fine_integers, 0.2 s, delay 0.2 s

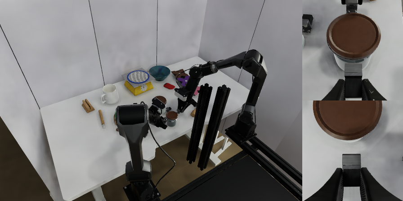R 230 -77 60, -6 40 -91, 99 14 0, 15. L 208 57 64, 10 -70 -71, -99 -16 1, 15. Camera -393 497 848, 64 -40 -66, -53 -85 0
23041,-7738,6023,-18363,-21134,-3912,1515,20815,5651,6364,19141,-16303,7815,1518

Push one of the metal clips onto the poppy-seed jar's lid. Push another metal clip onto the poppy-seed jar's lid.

22937,-7307,6518,-18084,-21119,-3975,0,20814,5651,6364,19148,-16288,7817,0
